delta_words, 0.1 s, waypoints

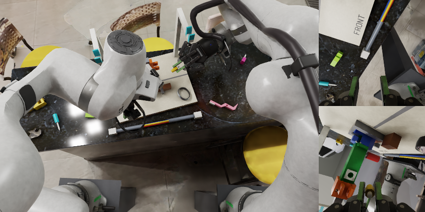R 62 783 427, -81 40 -42, 57 37 -74, 14. L -126 695 222, -17 98 -9, 61 4 -79, 31. Camera 917, -1 95 32, 100 1 0

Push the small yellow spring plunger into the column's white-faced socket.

R left 8 down 3 tipnear 10 cw 5 close 14 L right 0 tipaway 0 open 1
